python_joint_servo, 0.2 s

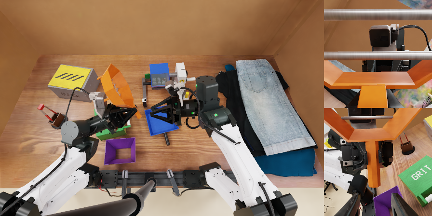R joints 16 61 51 -21 -74 1, 193 -26 316, -2 99 -15, 87 -6 -50, 31. L joints -19 53 16 63 53 -54, 197 48 324, 28 -92 28, -85 -10 51, 16. Camera -48 -50 805, 46 0 -89, 0 -100 0
right.servo_j([0.279, 1.069, 0.890, -0.372, -1.283, 0.010])
right.gripper.move(0.031)
left.servo_j([-0.338, 0.926, 0.284, 1.106, 0.925, -0.950])
left.gripper.move(0.016)

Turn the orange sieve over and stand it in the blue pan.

right.gripper.move(0.032)
left.servo_j([-0.347, 0.919, 0.288, 1.106, 0.915, -0.956])
left.gripper.move(0.000)
